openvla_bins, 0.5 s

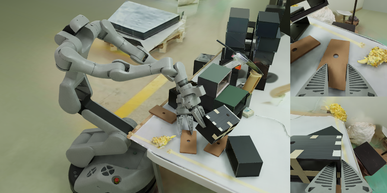R 321 152 1662, 45 89 -4, -65 29 -70, 12. L 249 221 1867, 6 97 -22, -100 5 -5, 56. Camera 1264, 0 -83 -56

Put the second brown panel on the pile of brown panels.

128 128 128 128 128 128 0 127 123 135 129 110 116 0
